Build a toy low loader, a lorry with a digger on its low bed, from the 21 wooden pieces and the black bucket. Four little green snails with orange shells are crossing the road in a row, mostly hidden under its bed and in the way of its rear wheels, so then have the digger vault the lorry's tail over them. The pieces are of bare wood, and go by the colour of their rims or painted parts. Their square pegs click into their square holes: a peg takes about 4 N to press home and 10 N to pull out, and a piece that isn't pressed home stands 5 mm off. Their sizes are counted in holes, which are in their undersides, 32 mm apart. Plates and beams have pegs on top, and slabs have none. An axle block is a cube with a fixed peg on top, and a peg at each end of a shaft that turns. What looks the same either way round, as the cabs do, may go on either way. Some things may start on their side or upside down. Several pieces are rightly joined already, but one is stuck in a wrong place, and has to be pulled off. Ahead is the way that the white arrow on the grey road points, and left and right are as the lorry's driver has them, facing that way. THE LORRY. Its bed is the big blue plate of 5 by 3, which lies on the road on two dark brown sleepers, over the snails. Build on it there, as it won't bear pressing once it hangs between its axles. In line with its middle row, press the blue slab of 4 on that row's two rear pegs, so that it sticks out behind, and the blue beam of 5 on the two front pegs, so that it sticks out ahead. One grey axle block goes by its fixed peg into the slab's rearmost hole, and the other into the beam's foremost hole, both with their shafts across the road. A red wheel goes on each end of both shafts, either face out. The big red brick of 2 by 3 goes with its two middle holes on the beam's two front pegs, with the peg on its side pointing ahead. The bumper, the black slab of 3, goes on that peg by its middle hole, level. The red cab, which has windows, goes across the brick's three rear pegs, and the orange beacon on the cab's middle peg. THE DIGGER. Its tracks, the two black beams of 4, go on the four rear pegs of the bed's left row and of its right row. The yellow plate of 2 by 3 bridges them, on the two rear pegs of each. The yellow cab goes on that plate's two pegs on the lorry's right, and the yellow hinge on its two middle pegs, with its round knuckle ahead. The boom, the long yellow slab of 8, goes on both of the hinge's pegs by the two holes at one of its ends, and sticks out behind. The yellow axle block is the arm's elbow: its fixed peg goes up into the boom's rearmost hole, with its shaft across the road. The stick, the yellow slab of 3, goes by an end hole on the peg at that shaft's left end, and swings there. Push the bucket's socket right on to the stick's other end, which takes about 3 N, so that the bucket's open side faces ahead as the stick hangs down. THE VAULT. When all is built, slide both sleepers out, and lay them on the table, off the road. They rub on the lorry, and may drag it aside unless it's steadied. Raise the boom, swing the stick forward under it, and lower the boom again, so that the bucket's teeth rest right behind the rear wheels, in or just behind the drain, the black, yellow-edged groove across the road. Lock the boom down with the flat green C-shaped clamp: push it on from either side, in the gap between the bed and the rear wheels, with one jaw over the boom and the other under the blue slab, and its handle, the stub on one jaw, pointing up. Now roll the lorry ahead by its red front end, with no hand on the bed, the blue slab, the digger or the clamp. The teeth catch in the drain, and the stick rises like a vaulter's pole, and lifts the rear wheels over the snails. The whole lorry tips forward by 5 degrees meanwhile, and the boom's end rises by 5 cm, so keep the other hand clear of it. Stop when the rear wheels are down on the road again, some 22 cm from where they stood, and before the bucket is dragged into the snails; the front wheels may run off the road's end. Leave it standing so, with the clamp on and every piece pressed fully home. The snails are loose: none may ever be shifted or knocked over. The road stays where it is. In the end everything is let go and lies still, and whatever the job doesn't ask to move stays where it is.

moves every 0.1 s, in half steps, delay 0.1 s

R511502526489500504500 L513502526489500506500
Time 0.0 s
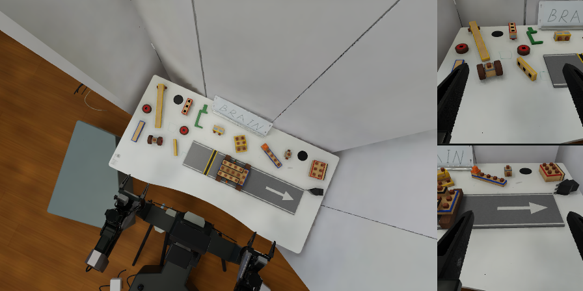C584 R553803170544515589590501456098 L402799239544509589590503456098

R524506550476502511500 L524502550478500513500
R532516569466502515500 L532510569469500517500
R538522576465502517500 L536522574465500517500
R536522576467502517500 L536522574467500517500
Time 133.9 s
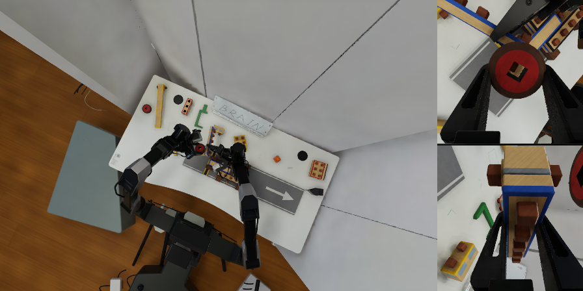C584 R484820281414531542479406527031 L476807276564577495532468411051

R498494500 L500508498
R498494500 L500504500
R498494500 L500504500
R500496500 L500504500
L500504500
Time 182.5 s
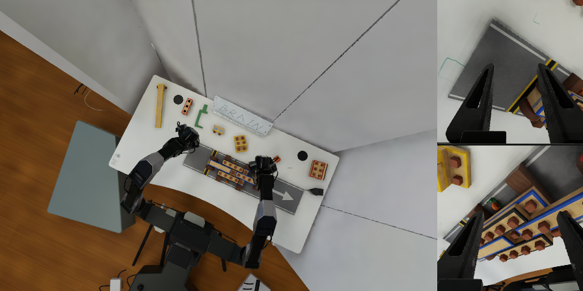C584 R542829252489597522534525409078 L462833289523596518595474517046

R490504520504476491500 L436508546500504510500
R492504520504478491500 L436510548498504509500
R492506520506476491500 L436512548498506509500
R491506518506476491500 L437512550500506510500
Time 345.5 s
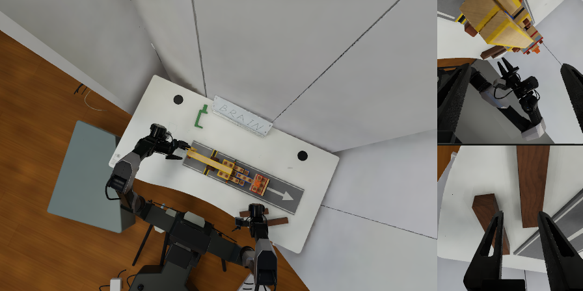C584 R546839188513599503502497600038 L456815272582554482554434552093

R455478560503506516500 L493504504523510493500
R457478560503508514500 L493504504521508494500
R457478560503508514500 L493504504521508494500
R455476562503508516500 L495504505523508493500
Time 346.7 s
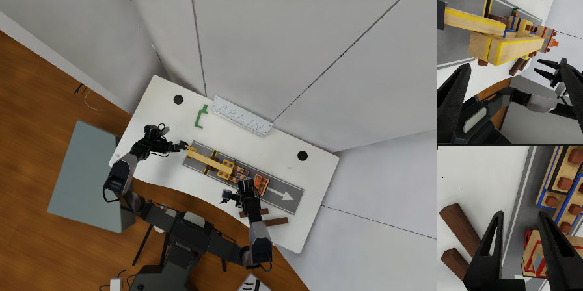C584 R522825222482598510523494597038 L452816276587549493549413502093

R453480559501508516500 L493512507521508494500
R453480559503506516500 L495512505521508494500
R455482558503508514500 L495512505522508496500
R453480559503508516500 L495512505522508496500
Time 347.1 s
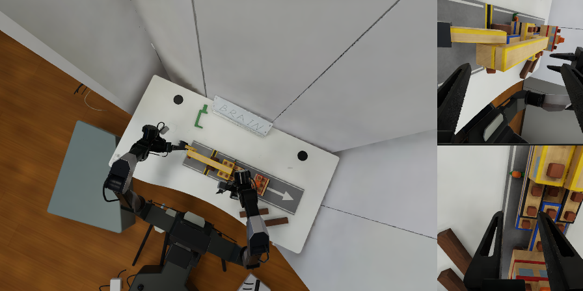C584 R513820232472595513530495595038 L451817278588546496545412484093

R455480558503508516500 L495512507519508494500
R454482556501508514500 L495514507521510494500
R453482559501508514500 L493514507523510493500
R457486552502506512500 L495514505517508494500
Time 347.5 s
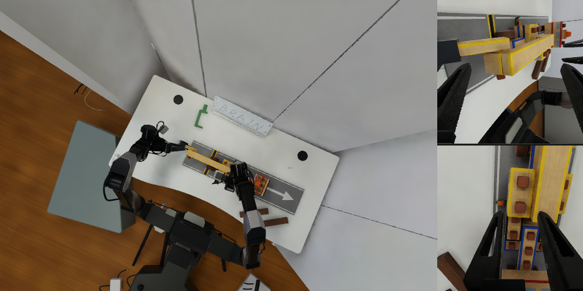C584 R505815243463591517537497593038 L450818280590543498540415466093

R457488552503506514500 L493514507521508494500
R454486554503508516500 L494514509527512492500
R465492540502506510500 L495514505518508496500
R471522526499502504500 L495516507518506496500
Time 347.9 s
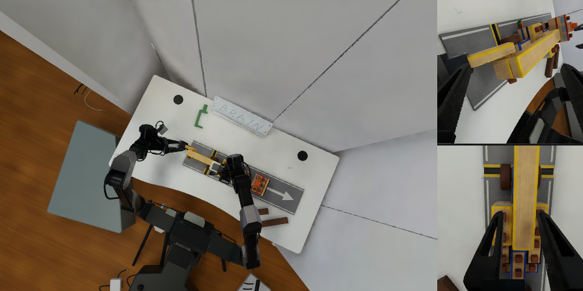C584 R499811253456587522542498591038 L449819282592539499534420450093

R471542520499500504500 L496516509527510492500
R476534513 L494518511531512492500
R488518500 L494522511529512492500
R493504497 L495522513531514492500
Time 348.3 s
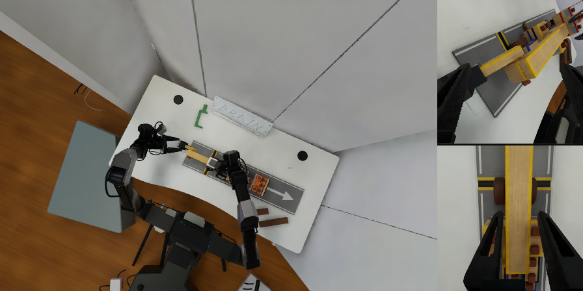C584 R496817256455587521542499591038 L448821284594534500525433430093

R496498499 L495522515531514492500
R496498499 L496524519529512492500
R496498499 L498522521531512490500
R496498499 L498524521533512489500
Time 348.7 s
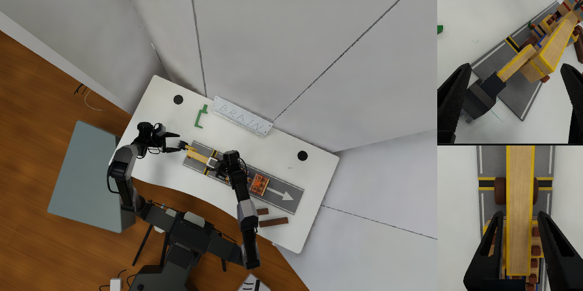C584 R495817256455587521542499591038 L447823287596528499513450414093

R496498499 L498526521531512492500
L500528520531512492500
L502528522531512492500
L502530522529512492500
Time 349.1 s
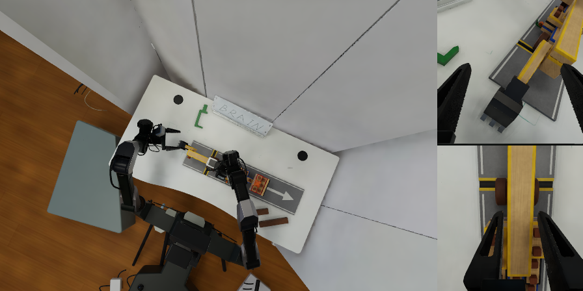C584 R495817256455587521542500591038 L447826291597522497503473404093

L504528520523512493500
L504526518517508494500
L503522514511506496500
L502520512512506498500
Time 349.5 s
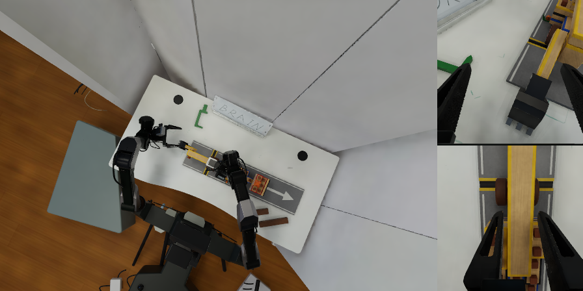C584 R495817256455587521542500591038 L448829295598519494496489401093

L504518511512506498500
L504516511511506496500
L504516509511506496500
L503514504505504497500
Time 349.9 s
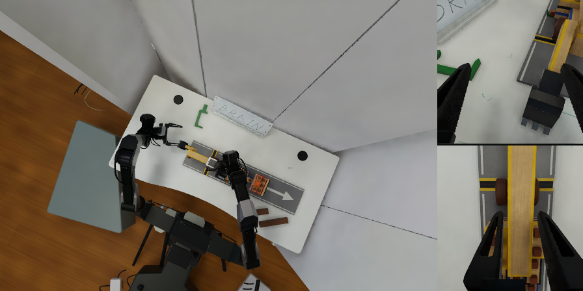C584 R495817256455587521542500591038 L448831297598517492492500400093

L500510500
L500508498
L502506500
L502506500
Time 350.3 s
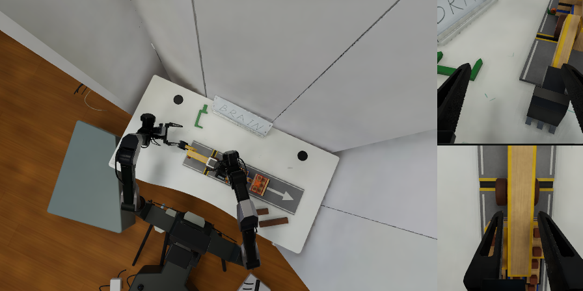C584 R495817256455587521542500591038 L448832297598517492492500400093

L502504498
L502504498
L502504500
L502504498
L502504498
L502504498
L502504498
L502504498
L502504498
L502504498
L502504498
L502504498
hold
